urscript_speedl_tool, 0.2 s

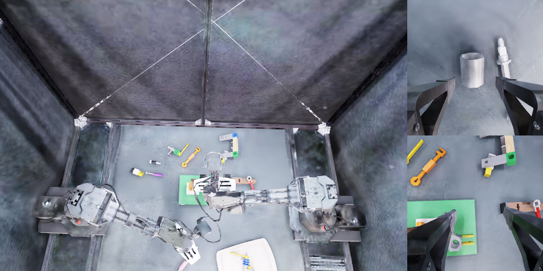R 78 1107 344, 9 77 64, 99 -10 -2, 59. L -48 1213 84, 1 100 0, 60 -1 -80, 51. Camera 1256, 2 90 42, 100 -3 0

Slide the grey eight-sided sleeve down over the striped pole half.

speedl(in_tool([0.000, 0.000, 0.000, 0.00, 0.00, 0.00]), a=5) # right
rq_move(0) # right
speedl(in_tool([-0.001, -0.002, 0.061, 0.00, 0.00, 0.00]), a=5) # left
rq_move(36) # left
